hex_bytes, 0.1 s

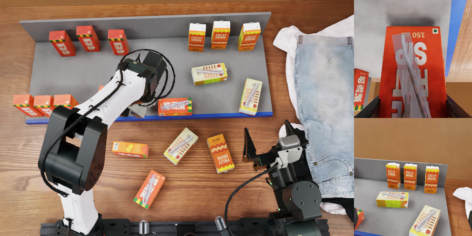R 203 702 201, -20 2 98, 98 0 20, 93. L -217 810 324, -68 71 19, -23 3 -97, 46. Camera 901, -2 95 31, 100 2 0

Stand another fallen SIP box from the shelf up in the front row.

80080080080080080001780F80880F7F180380B934
